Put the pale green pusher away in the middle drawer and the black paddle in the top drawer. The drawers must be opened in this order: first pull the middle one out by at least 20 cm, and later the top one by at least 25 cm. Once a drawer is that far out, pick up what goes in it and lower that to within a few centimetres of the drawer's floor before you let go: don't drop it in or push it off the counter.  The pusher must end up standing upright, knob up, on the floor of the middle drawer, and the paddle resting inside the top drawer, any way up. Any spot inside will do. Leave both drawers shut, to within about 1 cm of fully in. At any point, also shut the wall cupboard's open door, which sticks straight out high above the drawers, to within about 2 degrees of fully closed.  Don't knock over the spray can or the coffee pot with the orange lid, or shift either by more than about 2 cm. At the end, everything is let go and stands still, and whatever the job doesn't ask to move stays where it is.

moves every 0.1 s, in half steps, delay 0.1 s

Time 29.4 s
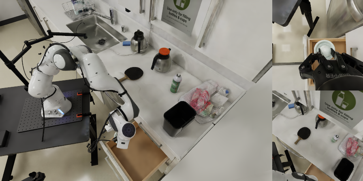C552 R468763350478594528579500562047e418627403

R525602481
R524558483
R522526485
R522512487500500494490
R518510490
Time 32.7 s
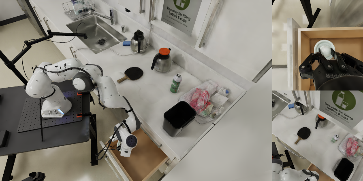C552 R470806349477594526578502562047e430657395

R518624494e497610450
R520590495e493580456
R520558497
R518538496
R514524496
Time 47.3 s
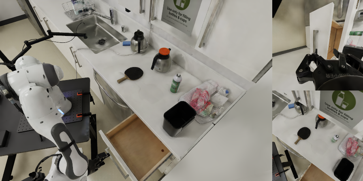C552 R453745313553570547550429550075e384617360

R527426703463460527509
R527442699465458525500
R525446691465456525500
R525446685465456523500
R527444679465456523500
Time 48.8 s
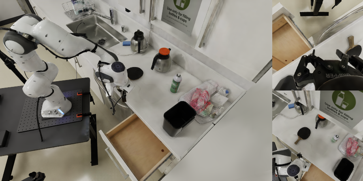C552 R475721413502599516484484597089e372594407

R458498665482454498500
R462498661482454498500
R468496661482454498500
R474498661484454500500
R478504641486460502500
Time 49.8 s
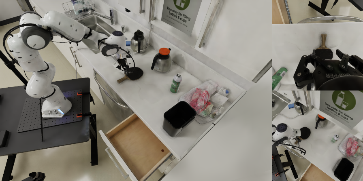C552 R472718466503600502438500579089e376596417

R478508491496500506500
R476508491496500506500
R478508493
R482506494
R488504494
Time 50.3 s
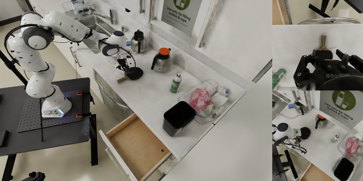C552 R470719466501600501438500578089e377596417

R492502494
R496500494
R498498496
R498496498
R498496500
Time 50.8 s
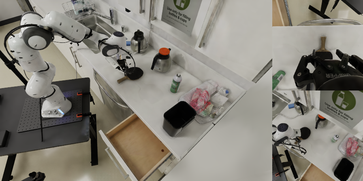C552 R469720465500600500438500578089e377596417

R498496500
R500496500
hold
hold
hold
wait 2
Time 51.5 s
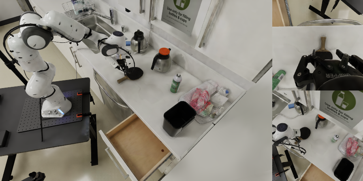C552 R469719465500600500438500578089e377596417

hold
R504530504
R506560506
R510588508500498500500
R512608514502496502500
R514598516
R514584514
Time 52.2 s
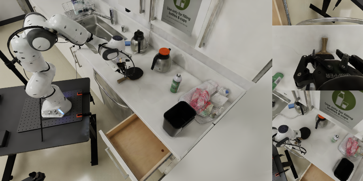C552 R469729465502600499437502578089e381598417

R514566510
R514554508
R514538508
R514526508
R514516508
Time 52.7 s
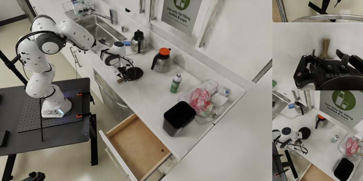C552 R469739466501600500437500577089e389601416

R514512506
R514512506
R512512506
R508510506
R506506504
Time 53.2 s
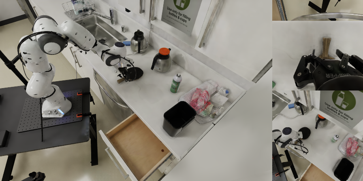C552 R470740466501600500437500577089e391602417

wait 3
R498496498
R496498498
R496498498
R496498498
R496498498
R496498498
R496498498
R496498498
R496498498
R496498498
R496498498
R496498498
R498496498
R498496498
hold
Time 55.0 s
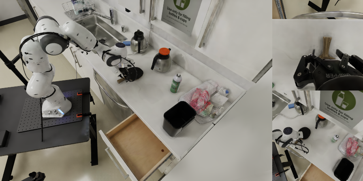C552 R471741467500600500437500577089e392603417

hold
hold
hold
hold
hold
R498500502500500500460
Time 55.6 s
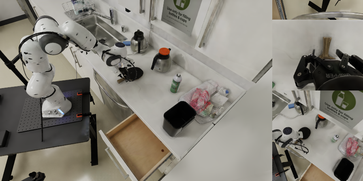C552 R470741466501600500437500577089e391603417

R494500502500500500460
R494500502500500500460
R496500502500500500460
R498498504500500500460
R500498504500500500460
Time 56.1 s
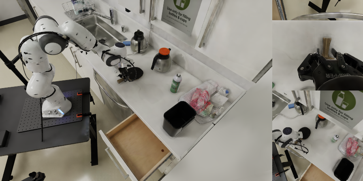C552 R470741466500600500437500577053e391603417

R500498504500500500460
R500498504500500500462
R498464500500500500467
R496428498500500500467
R495396474500512500467
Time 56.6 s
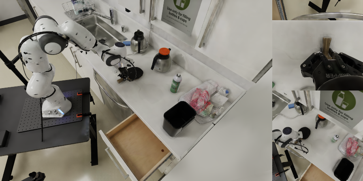C552 R470740466501600500437501577033e390602417

R495378450502524500490
R500404416502538500490
R499440394502548500490
R499474382504554502490
R499492380504558502490
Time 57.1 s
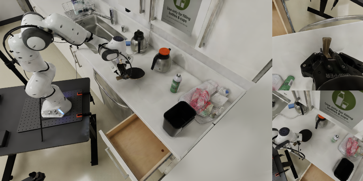C552 R471724455502600499453502588033e377596415

R503498382504560502490
R507496388504562500490
R509494390504562500490
R509492392506562498490
R511492392506562498490
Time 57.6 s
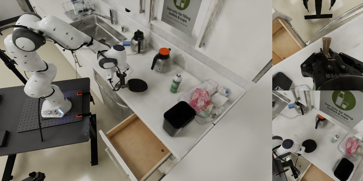C552 R471724432500600498489502599033e373595412

R511492390504562498490
R511494390504562496490
R513494392504562496490
R513494392504562496490
R515494390504562496490
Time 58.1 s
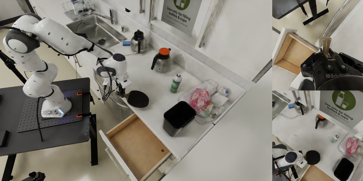C552 R472723410499600498528502596033e372594408

R517496390504562496490
R519496388504562496490
R525498385504562496490
R531500379504562498490
R543516369504550498490
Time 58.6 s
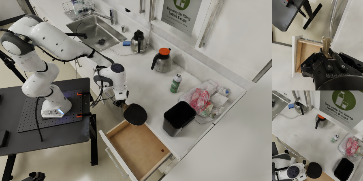C552 R472723389500600498563502577033e373595404

R554532361504536500490
R562550356504522500490
R570560352504512500490
R569562364
R567560376
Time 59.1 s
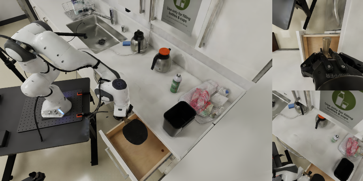C552 R477726364500600499578500562033e381598397

R554544415
R543530449
R531518473
R522510485
R518506486
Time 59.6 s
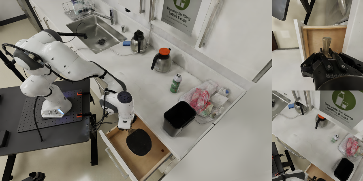C552 R483732353500600500579500561033e389603390

R516508486
R512508488
R508510490
R502506492
R500502496
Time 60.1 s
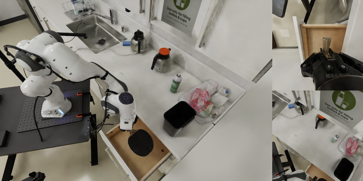C552 R485733351500600500578500563033e391604389

hold
R498496502
R498496504
R498498504
R496498504
R496498504
R496498504
R496498504
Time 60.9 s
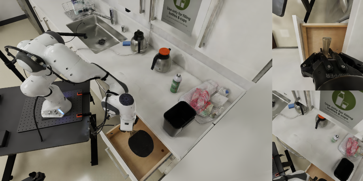C552 R485733351501600500578499563033e392605389

R496498504
R496498504
R496498502
R498498502
R498498502
R498498502
R498496502
R496530502
R496566502
R498608500
R504642496
R510662492
R512670490
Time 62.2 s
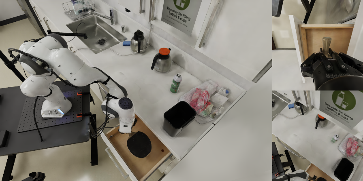C552 R483745352499600501578500563033e396608387

R514656490
R518640490
R524614489
R526594489
R526576489
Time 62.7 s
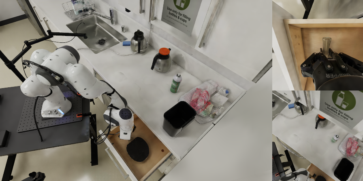C552 R481770352499600502578500563033e407620382

R524566491
R522556491
R518550492
R516542494
R514534496
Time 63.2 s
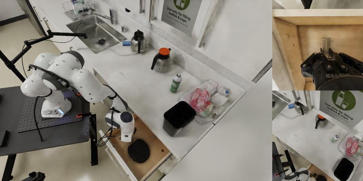C552 R483777351500600501578499563033e411626380

R514530496
R512526496
R512526496
R512524496
R510522496
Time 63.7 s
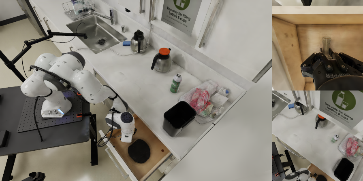C552 R483779351500600501578499563033e412627380

R508518498
R504510498
hold
hold
R498496500
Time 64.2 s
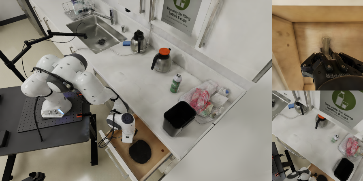C552 R484782351500600500578499563033e414629380

R498496500
R498496500
R498496500
R498496500
R498496500
R498496500
R498496500
R498496500
R498496500
R498496500
R498496500
R498496502
R498496502
R498456502500500500540
R498416502500500500540
R494364502500500500540
R484326504502498500540
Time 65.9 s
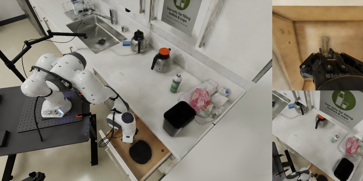C552 R486776349502600500578499563045e411626381

R454322485512498490539
R429332466523498479530
R401376443529498471521
R388416429531498467512
R382456423531498467500
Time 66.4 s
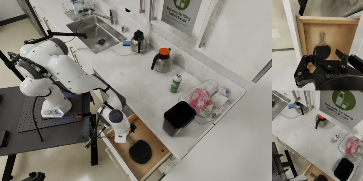C552 R481746342515598510577482561087e393609382

R386478425531496465500
R386488417533496461500
R384490407535496455500
R400528413541496449500
R422566420545498443500
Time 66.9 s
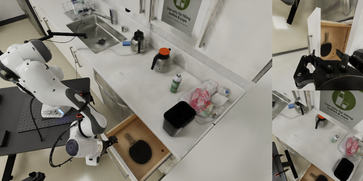C552 R457741324538587531568451554089e377606371

R463624443548498439500
R495674458548498439500e471694291
R521690473543498445500e475724301
R536688481541498449500
R560634498531500461500
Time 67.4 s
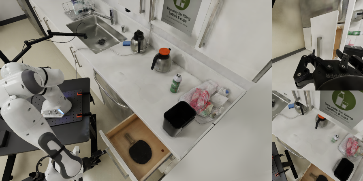C552 R445761317563558552545419537089e370624346

R576584510521502473500
R576538514510502484500
R566508514506500492500
R550500511
R540502511
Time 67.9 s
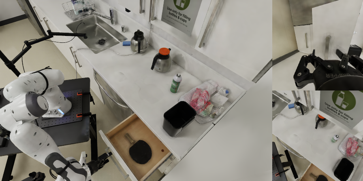C552 R455774321570543557532409527089e370644334

R534508515
R536510519
R545512529
R555512539
R584512566
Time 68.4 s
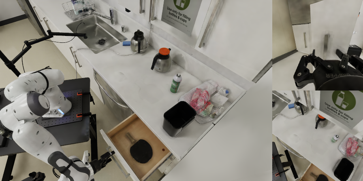C552 R459773322570542557532409528089e372644334

R610512589
R633512609
R645512622
R651512624
R649512622
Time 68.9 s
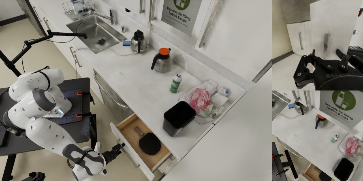C552 R477773337570542557532409527089e380645337

R643512620
R641512616
R637514610e579546532
R633516603e579550536
R610516581
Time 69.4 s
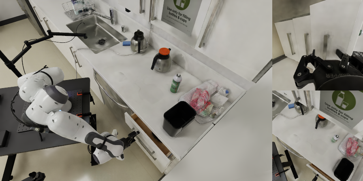C552 R502773358570543557533410528089e393648343

R584516560
R561516538
R545516521504506500500
R538516513504506500500
R538516513504506502500
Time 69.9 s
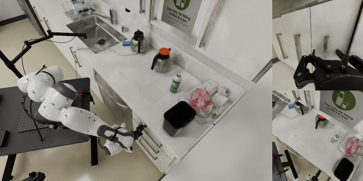C552 R514773369569543558532410529089e402651348

R526516505502506502500
R516514496
R512514494
R512512494
R510514494
